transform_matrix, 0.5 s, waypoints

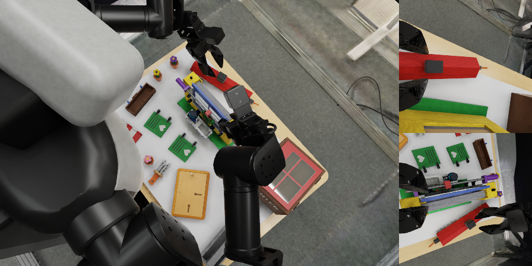R 356 -75 250, 12 51 -85, 98 -18 3, 22. L 487 124 93, 17 -55 -82, -95 -30 0, 41. Camera 117 -236 1142, 15 19 -97, 78 -62 0
right matrix: 0.132 0.984 0.121 0.356 0.842 -0.176 0.511 -0.075 0.524 0.034 -0.851 0.250; gripper: 0.022
left matrix: 0.250 -0.953 0.173 0.487 -0.778 -0.304 -0.550 0.124 0.577 0.003 -0.817 0.093; gripper: 0.041

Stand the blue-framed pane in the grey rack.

right matrix: -0.038 0.999 -0.020 0.355 0.883 0.043 0.467 -0.016 0.467 0.000 -0.884 0.256
left matrix: 0.250 -0.953 0.173 0.487 -0.777 -0.304 -0.551 0.124 0.577 0.003 -0.817 0.093; gripper: 0.042
